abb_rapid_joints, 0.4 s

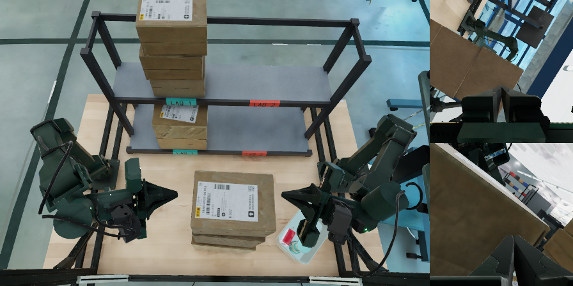R joints 56 79 73 23 66 -53, -190 -128 464, 23 97 11, 76 -25 61, 0. L joints -52 88 107 -44 -64 38, -191 123 466, 22 -95 -20, 50 -6 86, 0. Camera -331 45 1028, 43 -2 -90, 0 -100 3
T_ROB_R: MoveAbsJ [55.8,79.1,72.8,22.6,66.5,-52.7], vmax, fine, tool0;
T_ROB_R: g_MoveTo 0.0;
T_ROB_L: MoveAbsJ [-51.6,88.5,106.6,-44.4,-63.5,37.7], vmax, fine, tool0;
T_ROB_L: g_MoveTo 0.0;

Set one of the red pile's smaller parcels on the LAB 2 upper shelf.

T_ROB_R: MoveAbsJ [56.7,81.1,75.2,23.7,67.5,-55.4], vmax, fine, tool0;
T_ROB_L: MoveAbsJ [-51.9,90.3,109.8,-45.3,-62.7,37.7], vmax, fine, tool0;
